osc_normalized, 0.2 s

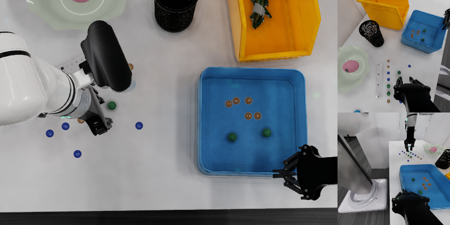R 218 -216 51, 2 67 -74, 100 -3 1, 3. L 324 92 72, 9 -19 -98, -92 -39 -1, 27. Camera 149 2 850, 22 -3 -98, -1 -100 3

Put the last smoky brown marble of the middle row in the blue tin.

[0.000, 0.000, 0.000, 0.000, 0.000, 0.000, 1.00, -0.002, 0.194, -0.131, 0.097, 0.051, 0.024, 0.14]
